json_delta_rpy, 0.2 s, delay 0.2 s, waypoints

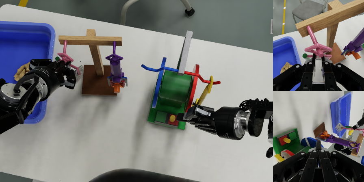R 338 -24 217, 8 79 -61, 7 61 79, 0. L 405 321 224, 73 -6 -68, -17 -98 -11, 14. Camera 78 32 1034, 35 9 -93, 25 -97 0

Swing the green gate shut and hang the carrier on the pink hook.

{"right": {"position": {"x": 0.0, "y": 0.7, "z": 0.5}, "rotation": {"roll": -0.1, "pitch": 0.0, "yaw": 0.0}, "grip": 0.47}, "left": {"rotation": {"roll": 0.1, "pitch": -0.2, "yaw": 0.1}, "grip": 0.31}}
